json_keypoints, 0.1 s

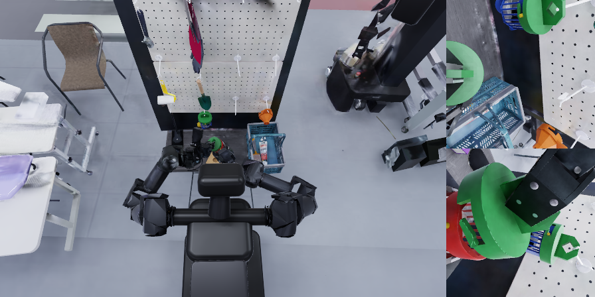R 460 15 251, 83 46 -32, 54 -80 25, 63. L 433 51 340, 66 -46 -60, -41 -88 23, 8. Camera -184 -17 1480, 46 1 -89, 0 -100 0
{"right": {"points": [360.3, -40.1, 289.2, 437.4, 48.1, 240.3, 482.2, -18.4, 261.0]}, "left": {"points": [353.5, 106.2, 412.0, 426.8, 38.6, 343.6, 438.3, 63.5, 337.2]}}

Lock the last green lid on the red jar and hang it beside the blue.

{"right": {"points": [360.3, -40.2, 289.1, 448.4, 31.6, 245.3, 471.0, -1.9, 255.7]}, "left": {"points": [354.2, 105.3, 410.6, 429.2, 41.3, 341.5, 437.4, 59.0, 336.9]}}
